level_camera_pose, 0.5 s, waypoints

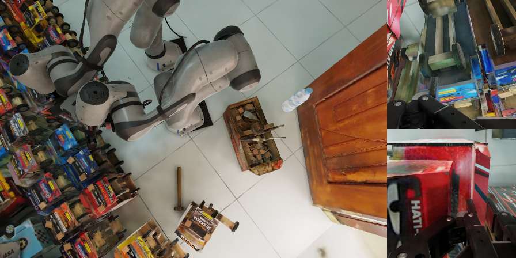R -510 940 328, 0 100 1, -84 1 -55, 16. L -403 841 162, -45 88 -16, 28 -3 -96, 88. Camera 1229, 1 98 21, 100 -1 0
R373735332500600501416501445016 L399710290455588484528497404088

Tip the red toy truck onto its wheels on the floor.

R377734334496600497417495445000 L399710291455588485528497404088
